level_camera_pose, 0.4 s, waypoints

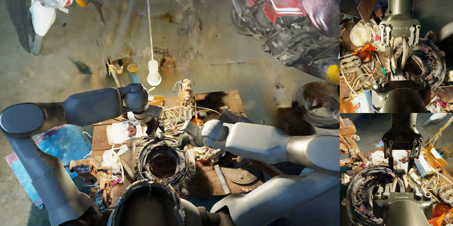R 17 967 358, -52 82 24, 40 -1 92, 49. L -23 965 378, 33 93 -14, -39 0 -92, 46. Camera 1217, 1 89 46, 100 -2 0
R504742339448582524540499592049 L494741344533593486461500408046

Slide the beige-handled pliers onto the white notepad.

R504742339447582523539500592006 L494742344533593486461500408001
